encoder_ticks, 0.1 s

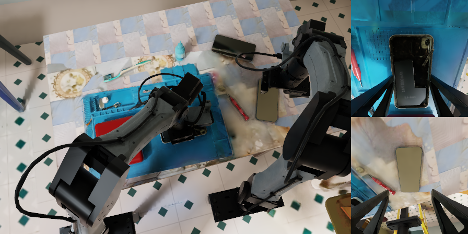R joints -30 104 78 -65 0 -8, 286 -383 84, -1 1 -100, -37 -93 0, 86. L joints -47 114 78 -47 6 41, 251 -79 31, 0 -16 -99, -100 -3 0, 70. Camera 48 -16 798, 30 -6 -95, -21 -98 0
1708,3235,2940,1312,2050,1957,86,1509,3341,2934,1511,2121,2514,70

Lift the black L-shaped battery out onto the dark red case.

1708,3235,2940,1312,2050,1957,86,1464,3433,3126,1293,2025,2466,63
